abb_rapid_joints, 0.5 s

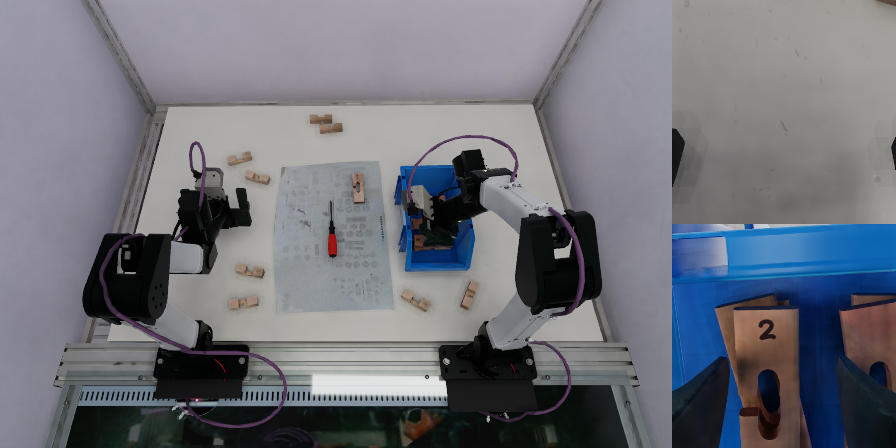R joints 7 96 59 -46 -38 -79, 288 -195 53, 3 62 -78, 100 -3 1, 46. L joints -2 90 22 46 3 -1, 379 286 47, 92 -6 -38, -5 -100 4, 87. Camera -173 1 948, 48 2 -88, 1 -100 -2
T_ROB_R: MoveAbsJ [7.0,95.7,58.7,-45.9,-37.7,-78.9], vmax, fine, tool0;
T_ROB_R: g_MoveTo 46.2;
T_ROB_L: MoveAbsJ [-1.7,90.3,21.9,45.9,2.6,-1.2], vmax, fine, tool0;
T_ROB_L: g_MoveTo 86.8;

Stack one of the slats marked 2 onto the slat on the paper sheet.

T_ROB_R: MoveAbsJ [7.1,96.4,57.9,-46.0,-37.4,-78.8], vmax, fine, tool0;
T_ROB_R: g_MoveTo 46.4;
